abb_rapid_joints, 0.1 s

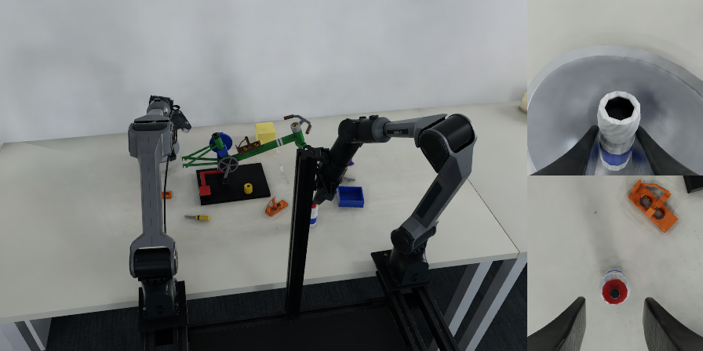R joints 28 81 -43 21 46 -60, 206 -124 120, 8 30 -95, 97 -26 -1, 40. L joints -5 135 -108 10 49 56, 537 295 53, 31 13 -94, -85 -40 -34, 23. Camera -688 184 1000, 74 -13 -66, -16 -99 2
T_ROB_R: MoveAbsJ [28.5,80.8,-42.8,20.7,45.6,-59.7], vmax, fine, tool0;
T_ROB_R: g_MoveTo 39.7;
T_ROB_L: MoveAbsJ [-4.9,135.3,-108.1,9.9,49.2,56.4], vmax, fine, tool0;
T_ROB_L: g_MoveTo 22.5;

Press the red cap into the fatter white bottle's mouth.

T_ROB_R: g_MoveTo 40.3;
T_ROB_L: MoveAbsJ [-4.6,135.8,-106.7,10.9,47.7,55.8], vmax, fine, tool0;
T_ROB_L: g_MoveTo 0.0;
